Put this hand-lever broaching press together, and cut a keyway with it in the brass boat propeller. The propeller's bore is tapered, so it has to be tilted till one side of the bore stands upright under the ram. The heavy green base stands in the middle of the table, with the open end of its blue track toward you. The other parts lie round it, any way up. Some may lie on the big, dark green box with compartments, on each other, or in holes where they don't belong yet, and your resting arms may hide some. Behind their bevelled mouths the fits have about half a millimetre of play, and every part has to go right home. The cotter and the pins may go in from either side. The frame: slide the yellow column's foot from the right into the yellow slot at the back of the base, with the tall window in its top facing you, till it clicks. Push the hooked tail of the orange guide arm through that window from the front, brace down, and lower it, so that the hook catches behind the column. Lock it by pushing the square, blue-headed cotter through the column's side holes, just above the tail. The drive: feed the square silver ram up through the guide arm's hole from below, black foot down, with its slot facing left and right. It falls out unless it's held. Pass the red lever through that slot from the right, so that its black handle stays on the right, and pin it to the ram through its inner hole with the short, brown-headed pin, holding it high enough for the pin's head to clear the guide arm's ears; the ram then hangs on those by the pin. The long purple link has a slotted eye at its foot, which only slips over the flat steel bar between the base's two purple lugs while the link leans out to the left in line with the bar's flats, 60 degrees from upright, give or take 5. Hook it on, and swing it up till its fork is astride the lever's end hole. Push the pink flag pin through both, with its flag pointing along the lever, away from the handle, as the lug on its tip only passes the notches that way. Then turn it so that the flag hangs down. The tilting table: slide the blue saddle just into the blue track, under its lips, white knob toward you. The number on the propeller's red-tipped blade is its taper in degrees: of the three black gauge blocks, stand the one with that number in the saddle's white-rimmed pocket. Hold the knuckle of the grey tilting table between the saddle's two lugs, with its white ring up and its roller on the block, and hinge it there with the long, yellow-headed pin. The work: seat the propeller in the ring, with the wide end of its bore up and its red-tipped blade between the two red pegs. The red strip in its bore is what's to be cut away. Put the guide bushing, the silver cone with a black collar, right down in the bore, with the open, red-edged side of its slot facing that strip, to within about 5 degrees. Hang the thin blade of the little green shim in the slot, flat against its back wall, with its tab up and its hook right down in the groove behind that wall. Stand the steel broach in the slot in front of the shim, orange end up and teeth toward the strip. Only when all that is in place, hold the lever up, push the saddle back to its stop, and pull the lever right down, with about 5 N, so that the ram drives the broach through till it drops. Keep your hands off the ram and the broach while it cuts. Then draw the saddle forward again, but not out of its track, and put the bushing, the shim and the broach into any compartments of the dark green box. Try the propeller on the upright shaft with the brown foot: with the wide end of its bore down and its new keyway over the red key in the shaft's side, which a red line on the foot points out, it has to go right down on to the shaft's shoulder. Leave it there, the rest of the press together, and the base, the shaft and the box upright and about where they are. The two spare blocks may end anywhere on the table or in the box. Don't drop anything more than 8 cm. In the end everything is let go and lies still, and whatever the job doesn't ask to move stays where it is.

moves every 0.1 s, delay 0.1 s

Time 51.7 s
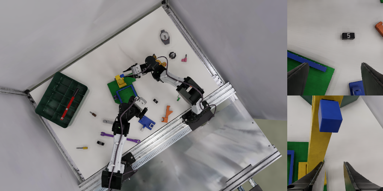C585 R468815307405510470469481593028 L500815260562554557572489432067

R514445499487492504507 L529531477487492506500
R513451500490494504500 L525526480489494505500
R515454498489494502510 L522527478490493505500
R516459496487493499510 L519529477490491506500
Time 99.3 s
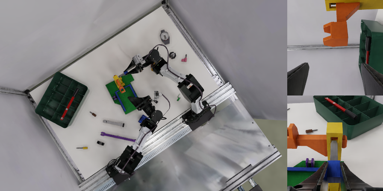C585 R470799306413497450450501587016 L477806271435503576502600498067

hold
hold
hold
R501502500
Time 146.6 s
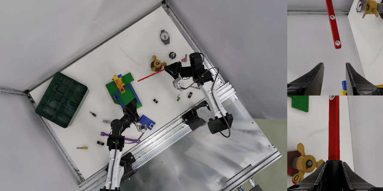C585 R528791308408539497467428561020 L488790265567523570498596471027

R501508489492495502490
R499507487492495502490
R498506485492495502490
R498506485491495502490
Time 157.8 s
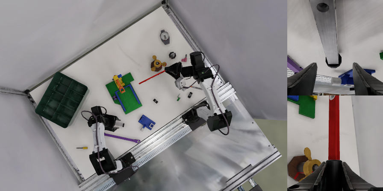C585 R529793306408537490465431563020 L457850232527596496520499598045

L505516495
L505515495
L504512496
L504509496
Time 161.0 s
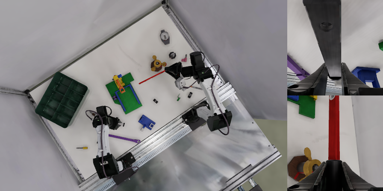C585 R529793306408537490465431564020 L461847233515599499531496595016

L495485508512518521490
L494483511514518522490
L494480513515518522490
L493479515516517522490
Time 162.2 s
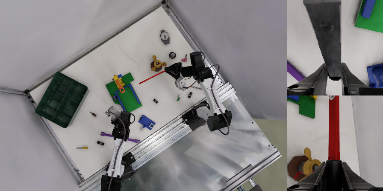C585 R529793306408537490465431564020 L468834236474590534575497566016

L500454518524510521490
L501451517526509521490
L502448515527507520490
L503445513528506519490
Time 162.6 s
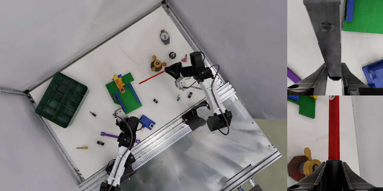C585 R529793306408537490465431564020 L472826238467578553584499554016

L502449516528504517490
L502453519528502516490
L502469529525500514490
L504482538523499513490
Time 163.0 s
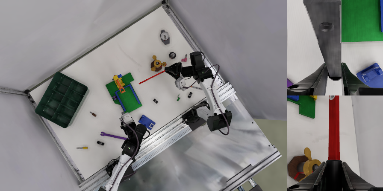C585 R529793306408537490465431564020 L477817239464562570589501545016

L501493546520497510490
L499500551519495508490
L498498549518495505490
L496499548519495503490
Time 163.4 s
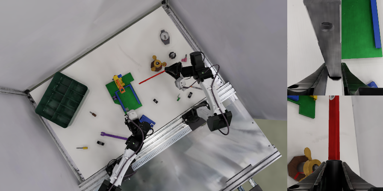C585 R529793306408537490465431564020 L479823248461552576590506542016

L494501547519495501490
L493505547519495501490
L494498538517496501490
L492498536518496501490
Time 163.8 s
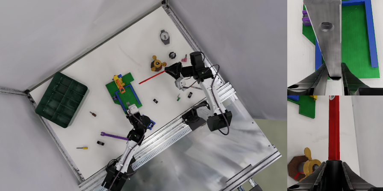C585 R529793306408537490465431564020 L479832258459547578590506544016

L488499536519497501490
L486502536518496501490
L483502539517496502490
L486492541518497500490
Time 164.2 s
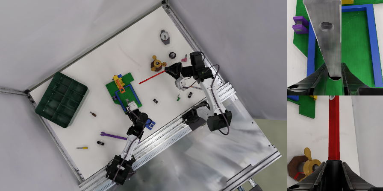C585 R529793306408537490465431564020 L476841265457541580589506545016

L490482540519498499490
L492475538518498498490
L494471536516499498490
L495469535515499498490
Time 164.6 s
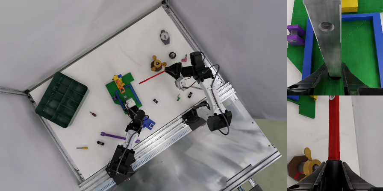C585 R529793306408537490465431564020 L472846271455536582589504546016

L495469534514499498490
L496471528513499499490
L497474525511499499490
L496476523510499499490
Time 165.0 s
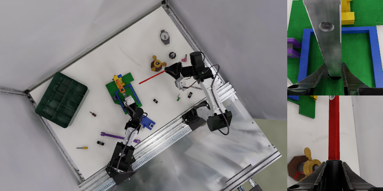C585 R529793306408537490465431564020 L471845276456534583589502546016

L496478524510499498490
L494479524509499498490
L495479523509499498490
L496478521509499499490
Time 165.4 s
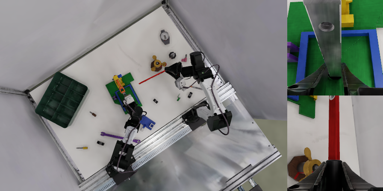C585 R529793306408537490465431564020 L470846278457534583589502546016

L497478518509499499490
L498478516509499500490
L498478516509499500490
L498478516509499499490
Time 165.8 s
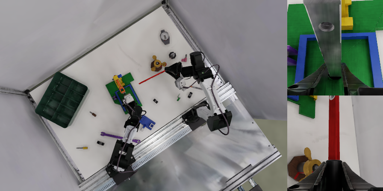C585 R529793306408537490465431564020 L470846279457534584589501545016

L497478515508499499490
L498478514508499499490
L498482511507499499490
L500487506505499500490
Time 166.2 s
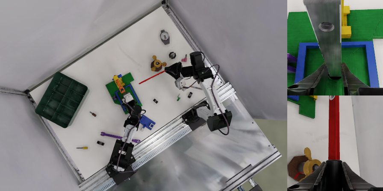C585 R529793306408537490465431564020 L470843282457531585589499546016

L500493502
L499497500
L499498499
hold
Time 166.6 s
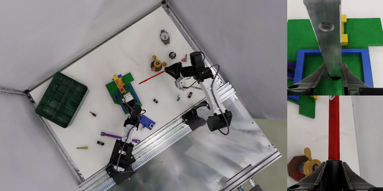C585 R529793306408537490465431564020 L470840283457528586589497546016

hold
L499496498500499500505
L498494497
L499494497
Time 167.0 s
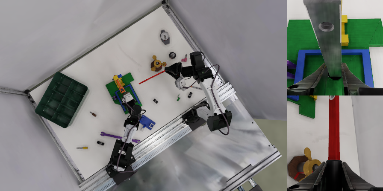C585 R529793306408537490465431564020 L470840283456528586589498546016

L499491498
L498488498
L498488497500499500500
L499490499
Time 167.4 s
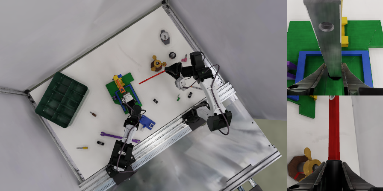C585 R529793306408537490465431564020 L470839283456527586589497546016

L499493500
L499496499
L499498498
L499500497
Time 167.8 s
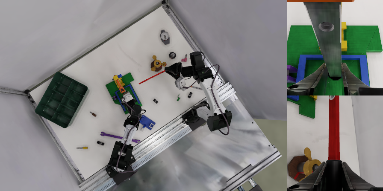C585 R529793306408537490465431564020 L470837284456526586588496547016

L499499497
L499499497
L499499497
L500498498
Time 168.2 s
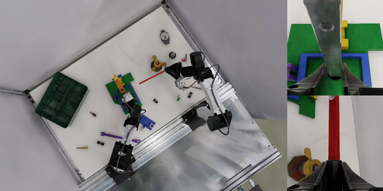C585 R529793306408537490465431564020 L469837283456527585588497547016

L500498499
hold
hold
hold
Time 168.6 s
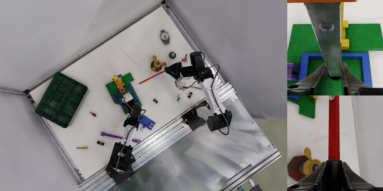C585 R529793306408537490465431564020 L469837283455527585588498547016

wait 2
L501497501
L501494501
L501491501
L501489501
L501489501
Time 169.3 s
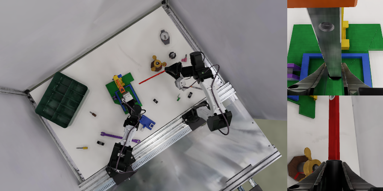C585 R529793306408537490465431564020 L469836283455528585588498547016

L501491501
L501491501
L501492501500501500500
L501490501
